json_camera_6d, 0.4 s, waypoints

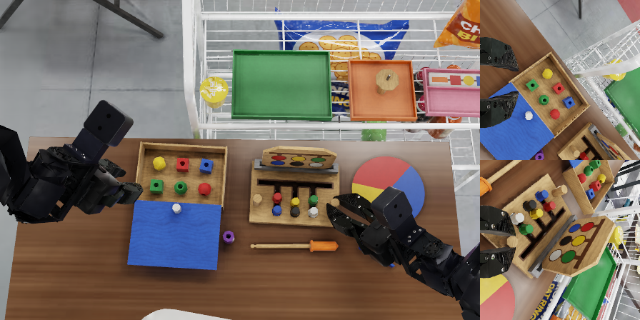R 177 83 1046, -50 -32 80, 74 -64 20, 16. L -189 35 951, 25 1 97, 76 62 -20, 31. Camera 1070, 0 -31 -95
{"right": {"position": [0.177, 0.083, 1.046], "rotation": [-0.449, -0.697, -0.559, 0.741, -0.640, 0.203], "gripper": 0.016}, "left": {"position": [-0.189, 0.035, 0.951], "rotation": [0.606, -0.782, -0.145, 0.757, 0.623, -0.199], "gripper": 0.031}}

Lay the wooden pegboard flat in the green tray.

{"right": {"position": [0.176, 0.053, 1.012], "rotation": [-0.450, -0.696, -0.560, 0.741, -0.641, 0.201], "gripper": 0.000}, "left": {"position": [-0.189, 0.035, 0.951], "rotation": [0.606, -0.782, -0.144, 0.757, 0.623, -0.198], "gripper": 0.032}}
